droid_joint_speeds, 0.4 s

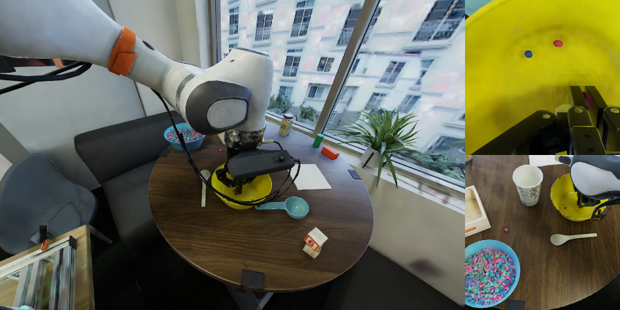R joints -4 8 -1 -116 -1 123 -79, 571 -50 34, -2 -1 -100, -95 30 2, 8. Camera 364 -279 397, 49 62 -61, 80 -60 4

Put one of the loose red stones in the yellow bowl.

[0.00, 0.01, 0.00, 0.00, 0.00, 0.01, 0.00, 1.00]
